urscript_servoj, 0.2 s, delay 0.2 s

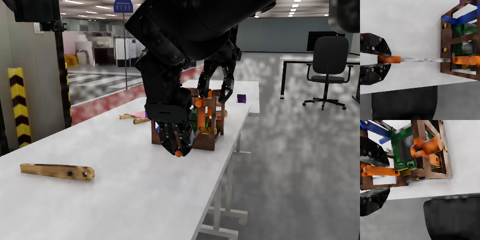R joints -65 -42 85 -122 113 -64 4, 325 -20 143, 9 41 -91, -98 21 0, 42. L joints -33 65 -62 -102 12 16 -51, 355 227 74, -2 -49 -87, -100 3 1, 16. Camera 174 842 318, 27 -92 -27, -96 -28 0
servoj([-1.1332, -0.7319, 1.4760, -2.1360, 1.9666, -1.1222, 0.0644]) # right
rq_move(144) # right
servoj([-0.5715, 1.1351, -1.0865, -1.7861, 0.2102, 0.2869, -0.8942]) # left
rq_move(213) # left

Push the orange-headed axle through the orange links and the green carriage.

servoj([-1.2154, -0.6277, 1.5943, -2.0452, 2.1177, -1.1501, -0.0618]) # right
rq_move(255) # left
